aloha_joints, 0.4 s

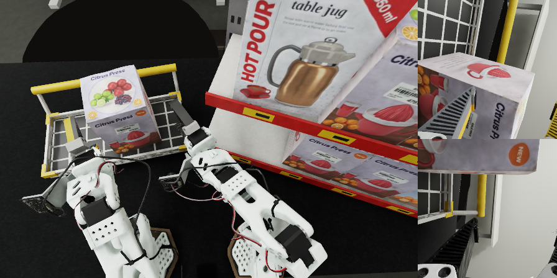R joints -37 -27 56 -19 3, 225 46 166, 80 58 -17, 14 10 99, 59. L joints -32 -75 52 49 4, 173 204 181, 80 40 -44, 39 22 90, 59. Camera -3 -10 563, 42 -1 -91, -1 -100 0
[-0.565, -1.305, 0.911, 0.859, 0.067, 0.53, -0.639, -0.469, 0.984, -0.327, 0.044, 0.54]

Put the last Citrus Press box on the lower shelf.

[-0.644, -1.358, 1.244, 0.719, -0.063, 0.53, -0.678, 0.017, 0.982, -0.823, 0.043, 0.53]
